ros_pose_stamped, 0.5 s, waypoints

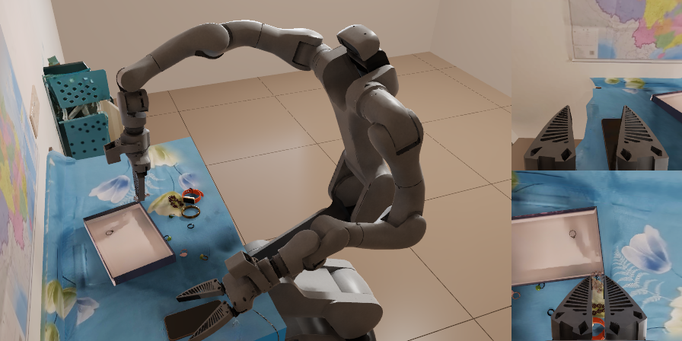R 456 -233 67, 6 0 -100, 9 -100 1, 27. L 423 336 96, 93 0 -38, 0 -100 0, 119. Base. Camera 525 1131 1060, -27 -78 -56, -95 33 0
right_pose: {position: {x: 0.4558, y: -0.2332, z: 0.0666}, orientation: {x: 0.999, y: 0.045, z: 0.029, w: 0.003}}
right_gripper: {position: 0.0274}
left_pose: {position: {x: 0.4234, y: 0.3360, z: 0.0957}, orientation: {x: -0.830, y: -0.002, z: -0.558, w: 0.002}}
left_gripper: {position: 0.1188}
base: {forward: 0.0000, left: 0.0000, turn_left: 0.000}

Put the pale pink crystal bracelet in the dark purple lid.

right_pose: {position: {x: 0.4747, y: -0.1666, z: 0.0622}, orientation: {x: 0.992, y: 0.115, z: 0.054, w: -0.001}}
right_gripper: {position: 0.0219}
left_pose: {position: {x: 0.4234, y: 0.3360, z: 0.0958}, orientation: {x: -0.830, y: -0.002, z: -0.557, w: 0.002}}
base: {forward: -0.0001, left: 0.0000, turn_left: 0.000}
